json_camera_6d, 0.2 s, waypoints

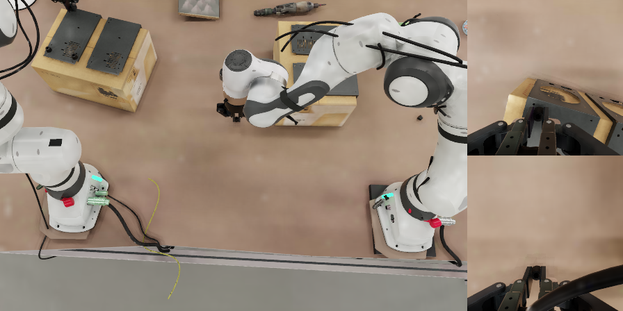R 10 -130 1288, 0 32 95, 100 3 -1, 15. L -539 -494 1233, 0 35 94, 100 2 -1, 16. Camera 1205, 1 -33 -94
{"right": {"position": [0.010, -0.130, 1.288], "rotation": [0.028, -0.947, 0.321, 1.000, 0.025, -0.011], "gripper": 0.015}, "left": {"position": [-0.539, -0.494, 1.233], "rotation": [0.017, -0.938, 0.346, 1.000, 0.015, -0.008], "gripper": 0.016}}

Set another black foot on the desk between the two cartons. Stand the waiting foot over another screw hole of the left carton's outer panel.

{"right": {"position": [0.001, -0.126, 1.296], "rotation": [0.032, -0.942, 0.335, 0.999, 0.032, -0.004], "gripper": 0.000}, "left": {"position": [-0.548, -0.499, 1.243], "rotation": [0.031, -0.942, 0.334, 0.999, 0.033, 0.000], "gripper": 0.000}}
